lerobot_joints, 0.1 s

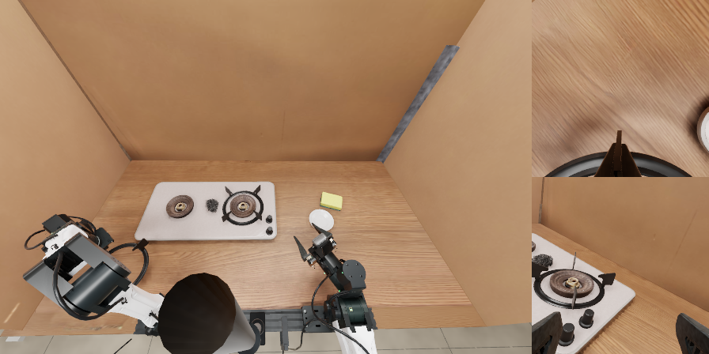R joints 3 2 1 1 -29 -15, 219 -160 209, 86 52 1, 50 -83 27, 72. L joints 57 99 65 -34 3 7, 223 572 96, 26 29 -92, 75 -66 1, 3. Camera -67 -14 834, 65 -2 -76, -2 -100 1
{"right_j1.pos": 3.0, "right_j2.pos": 1.8, "right_j3.pos": 1.3, "right_j4.pos": 1.1, "right_j5.pos": -29.0, "right_j6.pos": -15.2, "right_grip.pos": 79, "left_j1.pos": 57.0, "left_j2.pos": 98.8, "left_j3.pos": 65.4, "left_j4.pos": -33.8, "left_j5.pos": 2.8, "left_j6.pos": 7.1, "left_grip.pos": 3}

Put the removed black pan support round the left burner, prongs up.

{"right_j1.pos": 3.0, "right_j2.pos": 1.8, "right_j3.pos": 1.3, "right_j4.pos": 1.1, "right_j5.pos": -29.0, "right_j6.pos": -15.2, "right_grip.pos": 79, "left_j1.pos": 57.0, "left_j2.pos": 98.8, "left_j3.pos": 65.4, "left_j4.pos": -33.8, "left_j5.pos": 2.8, "left_j6.pos": 7.2, "left_grip.pos": 0}
